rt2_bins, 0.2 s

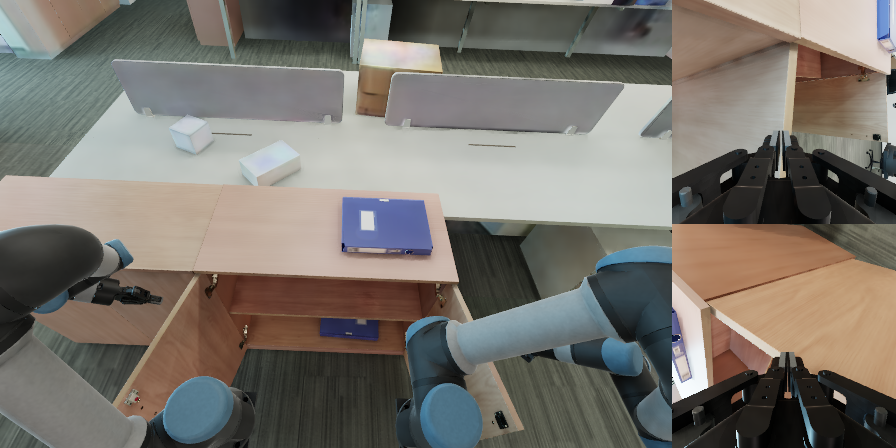R 246 -505 837, 41 51 -75, -73 -31 -61, 1. L 309 539 833, 13 -76 -63, -8 -64 76, 4. Camera -102 -4 1757, 63 0 -78, 3 -100 3

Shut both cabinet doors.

0 113 119 103 132 126 128 254 96 142 104 128 127 130 255
